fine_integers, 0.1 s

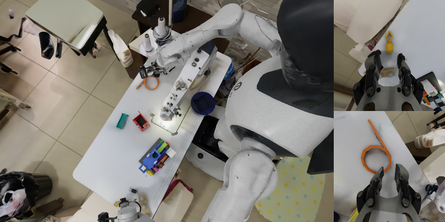R 567 -64 67, 41 21 -88, 75 -63 20, 31. L 298 674 57, 29 18 -94, 66 -75 5, 41. Camera 237 308 1017, 12 -21 -97, -87 -50 0
56656,-6434,6677,-27264,-13484,-7535,3095,29809,67426,5713,-28282,-10792,-5186,4149

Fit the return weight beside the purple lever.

56665,-6438,6697,-27262,-13470,-7540,3208,30287,67782,3506,-28326,-10583,-5162,4230
